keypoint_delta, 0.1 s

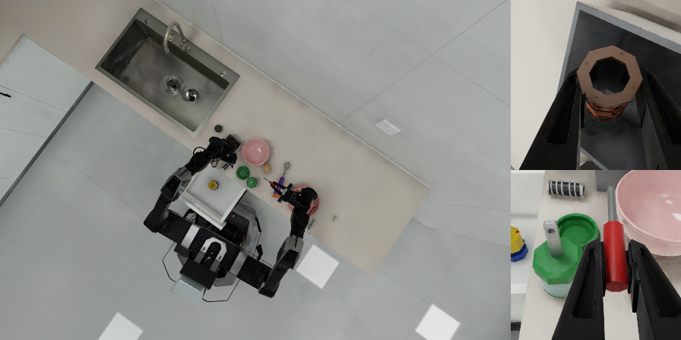R 87 1290 9, -78 26 57, 59 0 81, 11. L -121 1414 220, 59 72 37, -29 62 -73, 25. Camera 1478, 0 100 6, 100 0 0

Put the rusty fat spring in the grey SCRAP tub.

R500500500506500508493501491 L498501502497508491504492509
